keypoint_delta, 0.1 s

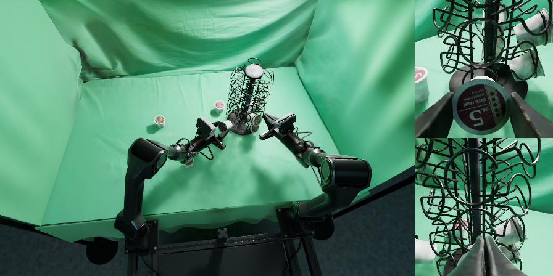R 223 813 544, -51 16 84, 85 0 52, 0. L 54 909 554, 72 19 67, 68 -2 -73, 49. Camera 991, -1 87 49, 100 1 0

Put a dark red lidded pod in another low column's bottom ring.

R500500500 L504501508497498503504498496
